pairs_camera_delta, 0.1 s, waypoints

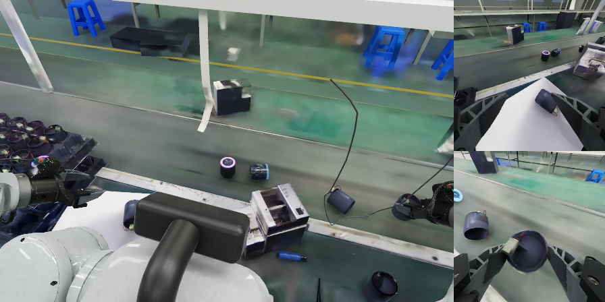R 558 166 834, -17 -3 98, 98 -15 17, 62. L -363 91 736, 54 2 84, 76 43 -49, 79. Camera 774, 0 -73 -68

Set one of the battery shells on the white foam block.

R: position x=+1 y=-7 z=-5 rotation rx=+0.8 ry=+0.4 rz=-0.1 grip=-41
